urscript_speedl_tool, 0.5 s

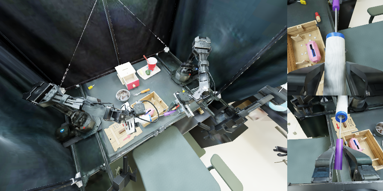R 143 580 238, -76 58 -30, -36 1 93, 18. L -26 577 195, 56 82 15, 26 -1 -96, 39. Camera 837, 0 85 52, 100 0 0

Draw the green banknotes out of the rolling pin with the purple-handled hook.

speedl(in_tool([0.014, 0.004, 0.019, 0.00, 0.00, 0.00]), a=5) # right
rq_move(253) # right
speedl(in_tool([0.000, 0.000, 0.000, 0.00, 0.00, 0.00]), a=5) # left
rq_move(255) # left
